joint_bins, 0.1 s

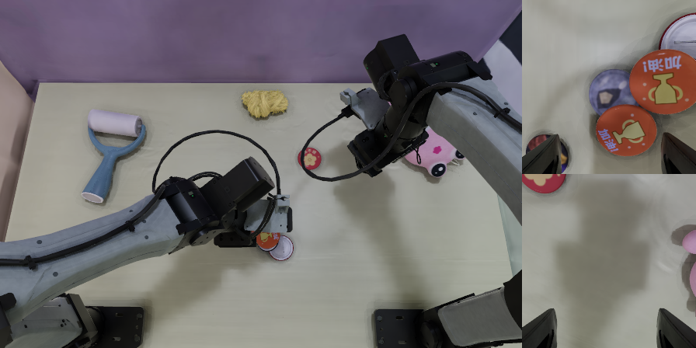R joints 19 99 79 -70 0 -15, 296 -209 122, -1 0 -100, 56 -83 -1, 64. L joints -55 95 56 -31 1 35, 200 21 56, 17 -28 -94, -99 -3 -17, 64. Camera 63 -12 744, 30 1 -95, 1 -100 -1

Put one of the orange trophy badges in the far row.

128 128 128 128 128 128 169 128 130 128 129 129 128 176
